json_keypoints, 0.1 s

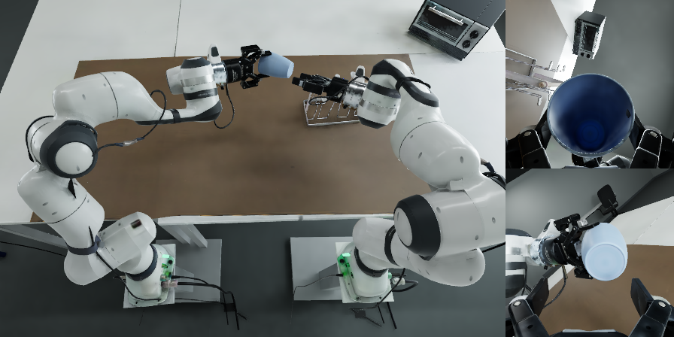R 524 -144 312, 44 89 -8, 71 -40 -58, 88. L 597 -57 301, 36 -92 -16, 30 -5 95, 75. Camera -149 -3 1074, 41 1 -91, -1 -100 -1
{"right": {"points": [470.8, -251.0, 321.6, 486.1, -122.2, 343.3, 562.1, -165.6, 280.7]}, "left": {"points": [554.2, 53.4, 320.2, 611.3, -59.5, 345.9, 582.5, -54.5, 255.1]}}

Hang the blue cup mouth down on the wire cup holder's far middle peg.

{"right": {"points": [465.8, -256.5, 315.3, 487.7, -128.5, 335.1, 561.6, -176.6, 274.0]}, "left": {"points": [539.7, 51.7, 317.5, 590.7, -60.4, 320.7, 573.6, -56.0, 268.2]}}
